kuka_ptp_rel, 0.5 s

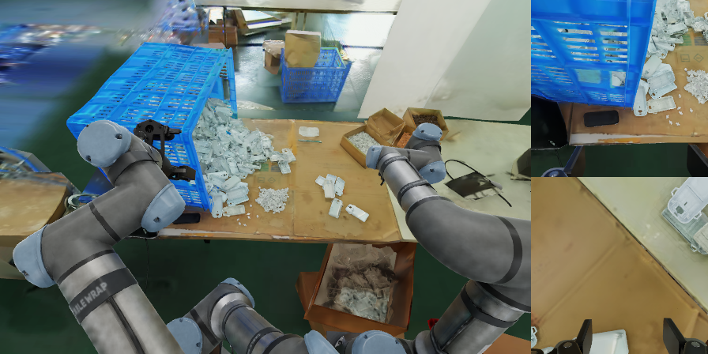R joints -96 -110 -95 -64 90 38, 589 -454 141, 2 -1 -100, -71 -70 -1, 64. L joints -43 -53 -111 -87 70 42, 369 313 423, 47 0 -88, 1 -100 1, 88. Camera -61 47 982, 63 1 -78, 5 -100 2

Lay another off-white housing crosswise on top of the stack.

R: PTP_REL {A1 12.20, A2 -0.29, A3 0.12, A4 0.98, A5 -0.48, A6 -13.45}
R: GRIP(63.9)
